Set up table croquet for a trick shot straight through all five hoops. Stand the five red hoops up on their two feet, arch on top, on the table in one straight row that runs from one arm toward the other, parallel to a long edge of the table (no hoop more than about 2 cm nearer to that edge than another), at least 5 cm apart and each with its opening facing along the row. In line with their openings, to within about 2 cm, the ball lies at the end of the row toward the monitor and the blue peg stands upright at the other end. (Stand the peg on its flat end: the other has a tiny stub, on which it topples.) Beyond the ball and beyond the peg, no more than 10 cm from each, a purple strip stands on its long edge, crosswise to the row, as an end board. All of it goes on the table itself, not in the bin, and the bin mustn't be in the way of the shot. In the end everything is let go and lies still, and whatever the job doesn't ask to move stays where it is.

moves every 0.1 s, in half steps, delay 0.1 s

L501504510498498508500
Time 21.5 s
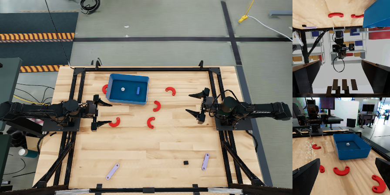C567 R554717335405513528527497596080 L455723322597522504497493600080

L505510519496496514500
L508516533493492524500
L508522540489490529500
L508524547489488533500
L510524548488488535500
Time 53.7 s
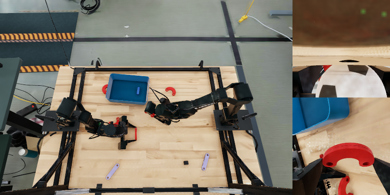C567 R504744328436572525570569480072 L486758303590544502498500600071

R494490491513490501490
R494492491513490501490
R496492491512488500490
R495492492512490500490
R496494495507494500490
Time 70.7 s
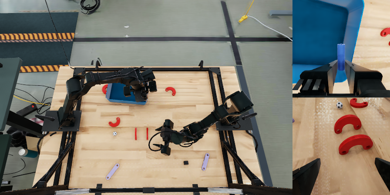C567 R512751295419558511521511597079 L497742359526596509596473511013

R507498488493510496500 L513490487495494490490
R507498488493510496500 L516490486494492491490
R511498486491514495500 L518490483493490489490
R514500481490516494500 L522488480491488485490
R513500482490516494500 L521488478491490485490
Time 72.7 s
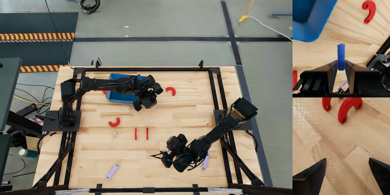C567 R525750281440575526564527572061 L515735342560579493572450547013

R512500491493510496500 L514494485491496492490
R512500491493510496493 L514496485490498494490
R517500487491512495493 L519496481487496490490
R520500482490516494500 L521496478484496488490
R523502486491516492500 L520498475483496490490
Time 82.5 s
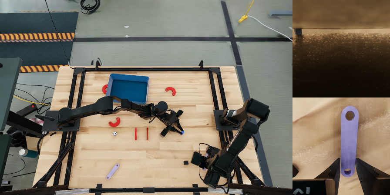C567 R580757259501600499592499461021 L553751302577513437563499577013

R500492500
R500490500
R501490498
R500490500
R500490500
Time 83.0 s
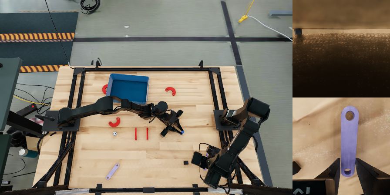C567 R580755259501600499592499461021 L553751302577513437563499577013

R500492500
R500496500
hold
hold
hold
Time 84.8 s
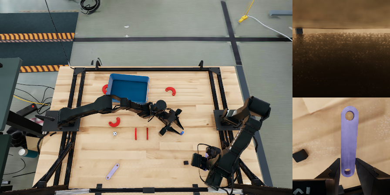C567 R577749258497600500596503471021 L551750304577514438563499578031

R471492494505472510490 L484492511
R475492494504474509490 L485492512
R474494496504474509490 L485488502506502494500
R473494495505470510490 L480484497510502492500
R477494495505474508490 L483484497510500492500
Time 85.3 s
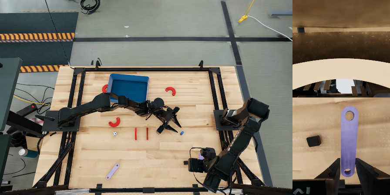C567 R570747257489599502599511497021 L546747306577513437564495577031

R477494495505474508490 L488488488512500491500
R472494497505470510490 L493488481515502488500
R478496498504476509490 L496490483511502490500
R479496499504474509490 L496490483511502490500
R475494499505470510490 L495490478515500488500
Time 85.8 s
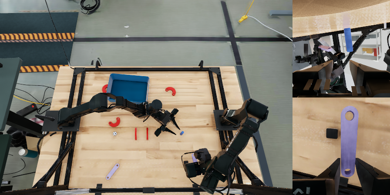C567 R565746256482598502597517518021 L544745302577513437564484575031

R479494499505476508490 L496492483512500491500
R481494500504476509490 L495492481512502491500
R478494501505470510490 L494490480514502490500
R483496501505476508490 L496490483511500490500
R483494501504476509490 L494492480511502490500
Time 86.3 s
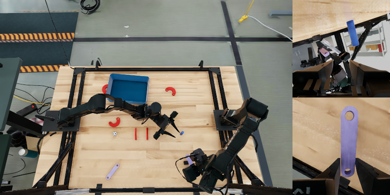C567 R560745256475597500588523541021 L543743297577514438563470571031

R480492502504470512490 L494490480515502488500
R483496504505476508490 L495492485512500491500
R485494505505476508490 L494492482511502490500
R483494508505470510490 L493492481514502490500
R487496506505474508490 L493492484511502490500
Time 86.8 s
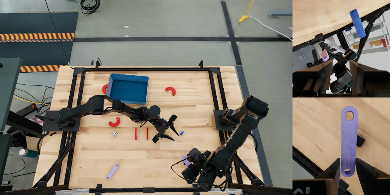C567 R555744256467594496573528563021 L542741292577514438561456566031

R489496507505474508490 L493490481512500488500
R486494508504472512490 L491492480514500490500
R490496505504476509490 L493494484511500493500
R490494508505476508490 L493490484512502491500
R488492512505470510490 L491490480515502488500
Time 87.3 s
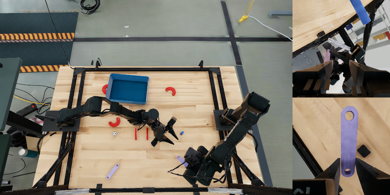C567 R553742258463592492557530576021 L540739288577514438558446561031

R492496509505476508490 L492492486511500490500
R494496510504476509490 L493492481511502490500
R492494514505470510490 L490490482514502490500
R491496511505474508490 L491494485512502491500
R495496511505476508490 L491494485510500492500
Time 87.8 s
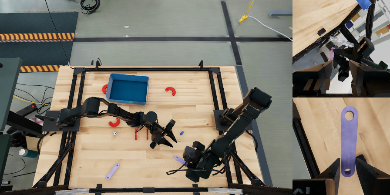C567 R551741261458590486535530589021 L538737283577514438554434552031

R496496514504474509490 L492492486511500490500
R494496513505476508490 L493490484511500490500
R495496511503478507490 L491492485512502491500
R499496513505478508490 L491492488512500491500
R498496515505474508490 L491492488511500490500
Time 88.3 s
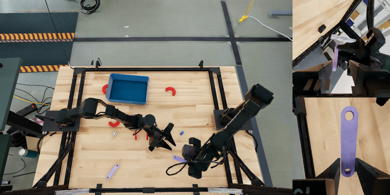C567 R550740264457588479512529595021 L535735280578515439549425544031

R496496510503484507490 L495494490506502494500
R498498508503486507490 L495496490506502494500
R499498509503484507490 L496494491509500494500
R498498511504482505490 L496492488509500494500
R499496509502484504490 L496494491508500495500
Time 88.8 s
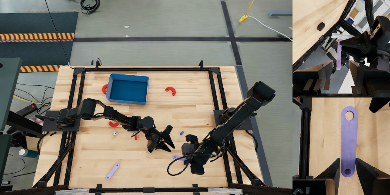C567 R549739266456586474496527596021 L534733276578514439545419538031

R499496509502486504490 L497496493506500494500
R499498509502486504490 L500498493
R498500511502486504490 L501496494502500497500
R498500511503486507490 L502496492504500498500
R499500509503484507490 L502498492
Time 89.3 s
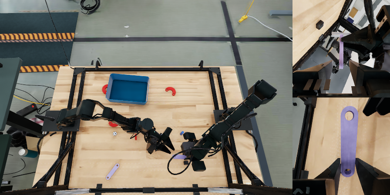C567 R549739268456585471485526596021 L534733275578514439543417536031

R500498507502484504490 L502500492504502498500
R499498506501488503490 L502496497
R497502505502490504490 L505498496
R495508504502490504490 L506500494
R494508501502490504490 L508502495
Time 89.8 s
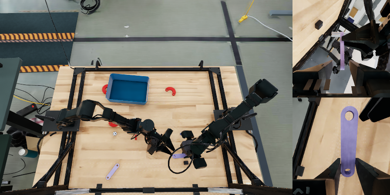C567 R548739270456584467473523593021 L535732273578514439542416534031

R496508502502492501490 L506500494
R499504502 L502500497
hold
hold
hold
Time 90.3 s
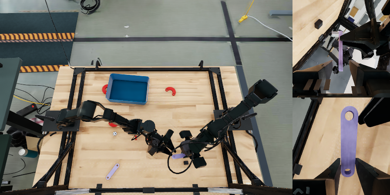C567 R548740270457584465470523593021 L535733272578515439542416534031

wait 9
L508500495
L512502491
L515500488498500499500
L515502488
L510500492
L507500493
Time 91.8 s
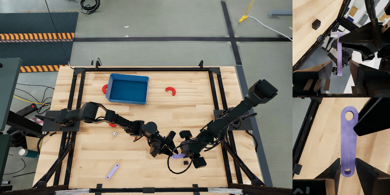C567 R548740270457584465470523592021 L538733270578514439542416534031

L509504494
L509502494
L506502494
L505500496
L504502493
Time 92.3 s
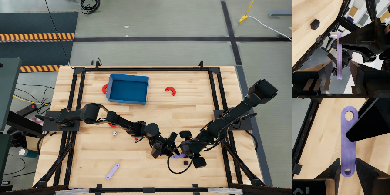C567 R548740270457584465470523593021 L540733269578514439542416534031

L505502496
L504502498
L502500501500500500469
L500500500500500500469
L500504500500500500481
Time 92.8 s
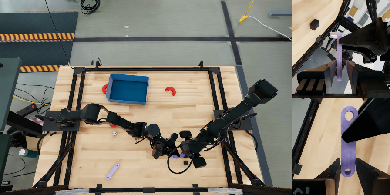C567 R548740270457584465470523593021 L541733268578514438542416534014

L500502500500500500492
L500498500500500500492
L502498501500500500492
hold
hold
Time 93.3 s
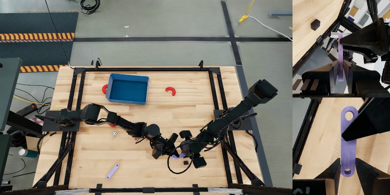C567 R548740270458584466469523593021 L541734268578514438542416534009

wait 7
R497500501500500500514
R500502500500500500514
R500500500500500500513
L497502498
hold
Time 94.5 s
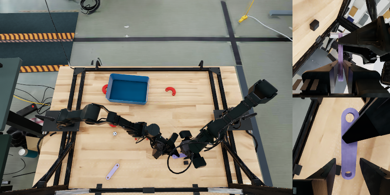C567 R547740270457584465470523592034 L541733269578514439542416534009

hold
hold
R505492503 L492498502505498503492
R511482509 L483498504511496509492
R513478513500502500500 L481496505514494511492
R513480517498504499500 L479496504514494511492
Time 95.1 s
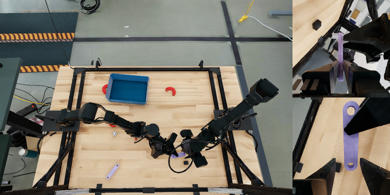C567 R549737271457584466470523593035 L539733269578519441544416531009

R512482519497504498500 L480496506513494510492
R509484515 L484498507511496509492
R506492520496508495500 L483496504511496509492
R502498527494514491500 L482498506511496509492
R500500531492516490500 L481498505513496510492
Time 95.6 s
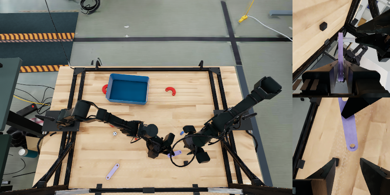C567 R551734276457584466475526593035 L534732270578532447550417524009

R501500529492516490500 L481498505513496510492
R503498518494510494500 L485500505509496508492
R499502521494512494500 L483500504509496508492
R499504525493514493500 L481498505511496509492
R498504529492516490500 L479498508514494511492
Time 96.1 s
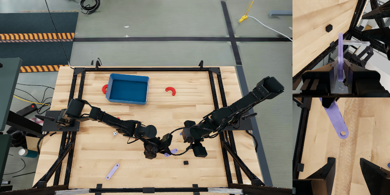C567 R551734282458584466488532594035 L530731271577542453556419518009

R499506528492516490500 L478500505513494513492
R498506527492516490500 L475500506512496512492
R497506528491516492500 L477500507513496510492
R497506528491516492500 L476502509514494511492
R498508527492516490500 L477500507514494511492
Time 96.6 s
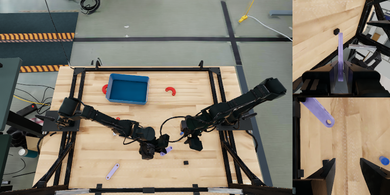C567 R550735290460585465506540591035 L523730273574556463563423511009

R497506528492516490505 L475500506513496510492
R498506529492516490505 L474502508513496510492
R497506528491516492500 L474504508514494511492
R498508527491516492500 L476504509513494510492
R498508527492516490507 L474504508513496510492
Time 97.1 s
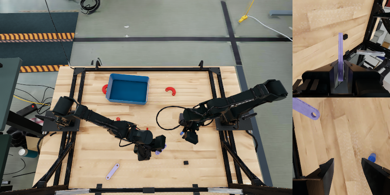C567 R549736296461585465521545587039 L518730275570565472569428506009

R497506528492516490507 L473504509514496511492
R497506528492518490505 L470506510513494513492
R496506526491516492500 L473502509513494510492
R496506526491516492507 L473504509513494510492
R498506527493516493507 L471506508513496510492
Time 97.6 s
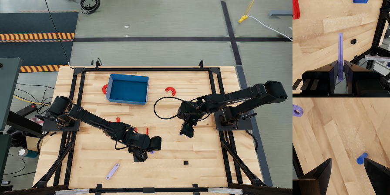C567 R548737303462586464537549579047 L511731277565574483576434501009

R498504527494516491500 L470506510513496510492
R497506524492516490500 L470506510513494510492
R497504517494510494500 L479506508509496508492
R499504516494510494507 L481504507507496507492
R496504521494512494507 L476506509509496508492
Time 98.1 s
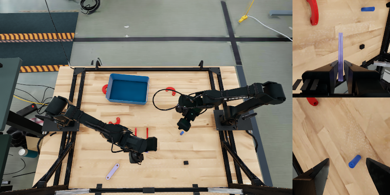C567 R547739309464586464550551570055 L504732279559581493581441497009

R496506526493514493500 L471506508511496509492
R497506524491514492500 L470508510513496510492
R497504520493512493500 L476508509511496509492
R498502518494512494506 L477506507509496508492
R497504520494512494506 L474508508509496508492
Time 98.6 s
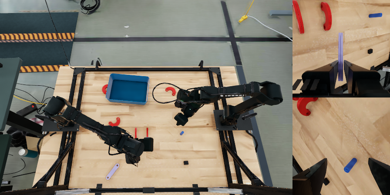C567 R547740315464586463560551561062 L497733281553585503585448495009

R498504522493512493500 L470508510509496508492
R496504521493514493500 L470508510511496509492
R496504521493514493500 L470508510511496509492
R499504513496508495500 L482504506506496506492
R499502513496508495507 L482506506506496506492
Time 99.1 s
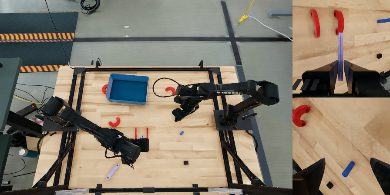C567 R546741320465586462570551551065 L491735283547588511588454493009

R498504515494510494507 L477506507507496507492
R496504521493512493505 L471510508511496509492
R498504522493512493500 L470510510509496508492
R498504522494514494500 L472508511509496508492
R499504513496510495500 L481506505506498506492
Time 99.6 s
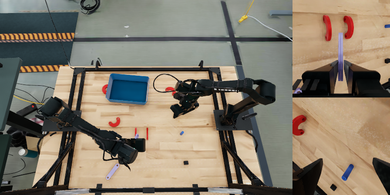C567 R545742325466586462576549541072 L484736285541589519591460493009

R497502512496508495507 L481506505506498506492
R497502517494510494507 L479508508507498507492
R498504522493512493500 L473508509509496508492
R496506521493514493500 L470510510509496508492
R496504521494514494500 L470510510509496508492
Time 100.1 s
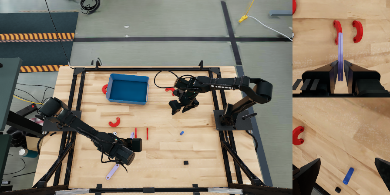C567 R545742329466586461582547532079 L479738287535590526594465493009

R499502513496508495500 L480508506507498507492
R499502513495508497500 L481506507507498504492
R497504517493510496500 L476508509509496505492
R498506522493514493500 L471510508509496508492
R495504523493514493500 L471512508509496508492
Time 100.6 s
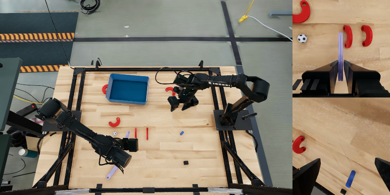C567 R544743333466585460587544521079 L473739289530589533595471493009

R496504521493512493500 L472512511509498508492
R499502513496508495500 L481508507506498506492
R501504514496508495500 L481508505506498506492
R497504517494510494500 L477510507506496506492
R496504521494514494500 L470512510509496508492
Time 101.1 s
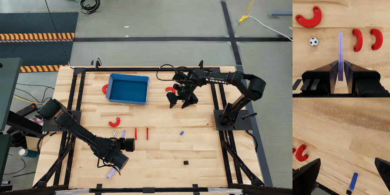C567 R543744338467585459591541511079 L467741291524589539597476493009

R497504520493514493500 L470512510509498508492
R499504521493512493500 L473510509509498508492
R499502513496508495500 L482508506506498506492
R498502515496508495500 L481508507507498504492
R497504517494510494500 L476512509509496505492
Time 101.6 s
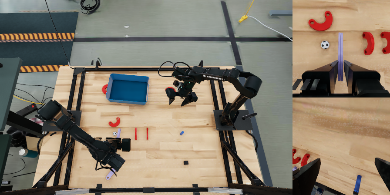C567 R543745342467585458593537501079 L462743292520587545598481494009

R498504522493514493500 L470514510507496507492
R497504520493514493500 L471512508507496507492
R496504521493514493500 L473512509509498508492
R499504513495508497500 L482508506506498506492
R499504513496508495500 L480510506504498505492
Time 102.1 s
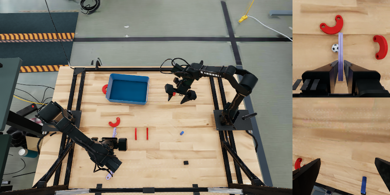C567 R542746347467584457594531488079 L456746294514585551599487495009

R498504518494510494500 L476510509507498504492
R496504521494512494500 L473514509507496507492
R496504521494514494500 L473512509509496508492
R496504521493514493500 L473512509509496508492
R498500515493510496500 L481508505506498506492
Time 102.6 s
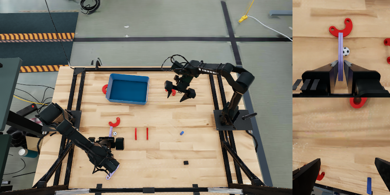C567 R541747352467584457594526479079 L450748296509582556600491497009

R498502515495508497500 L482510506504498505492
R497504520494510494500 L477514507507498504492
R497504524493514493500 L473516509507498507492
R497504524493516493500 L473516509507498507492
R497504520494514494500 L476514509506496506492
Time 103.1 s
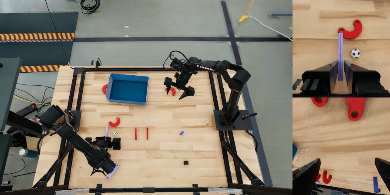C567 R541747356467583456593520468079 L445751298505580560600496498009

R495504523493514493500 L481514505505498503492
R497504524491514492500 L486514503505498503492
R497504524493514493500 L489514503
R496504521494512494500 L491514504502498504492
R497504517494510494500 L491512504
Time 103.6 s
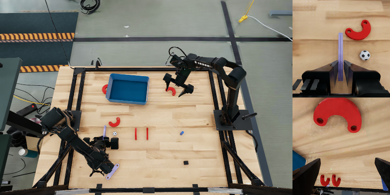C567 R540748362466583455589512456079 L441755299502577564600498499009

R498506515494510494500 L493510503
R498504515494510494500 L497508501
R499504513494510494500 L500508500
R499504513495508497500 L499508502
R498504511497506498500 L498506499
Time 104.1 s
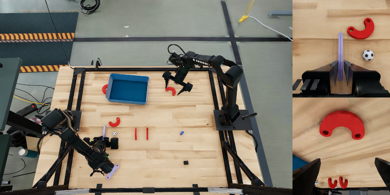C567 R539750366466582454585506448079 L440757299501577564600499500009

R498504508497506498500 L497504501
R499504509497506498500 L500504500
R499504509498506496500 L499506502
R499502509498506496500 L498506499
R499502506
